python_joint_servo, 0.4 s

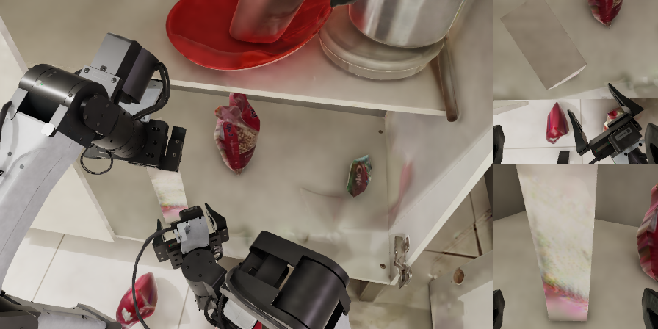R joints 66 119 36 75 33 4, 267 144 307, 84 53 -11, 54 -84 0, 98. L joints -15 77 98 -85 -7 -13, 269 177 520, 44 0 -90, -1 -100 -1, 98. Camera -93 -54 1031, 58 11 -81, 18 -98 0
right.servo_j([1.155, 2.072, 0.630, 1.311, 0.583, 0.075])
right.gripper.move(0.098)
left.servo_j([-0.267, 1.350, 1.706, -1.487, -0.122, -0.234])
left.gripper.move(0.098)

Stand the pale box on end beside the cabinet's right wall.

right.servo_j([1.163, 2.080, 0.658, 1.318, 0.592, 0.064])
